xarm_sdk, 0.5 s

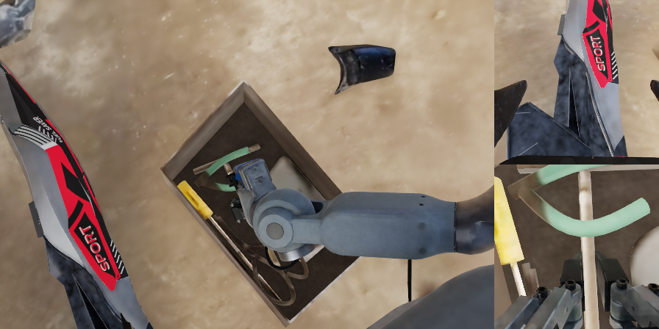R 394 -124 37, 42 -2 -91, -14 -99 -5, 12. L 306 217 225, 81 -11 -58, -14 -99 0, 101. Camera 126 42 1219, 26 -17 -95, -55 -84 0
right.set_servo_cartesian([393.8, -124.2, 36.6, -177.1, -24.4, -9.2])
right.set_gripper_position(102)
left.set_servo_cartesian([305.7, 217.1, 224.9, -179.9, -54.9, -8.1])
left.set_gripper_position(850)

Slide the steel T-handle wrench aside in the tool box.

right.set_servo_cartesian([403.5, -115.3, 25.7, -176.3, -24.8, -13.3])
right.set_gripper_position(0)
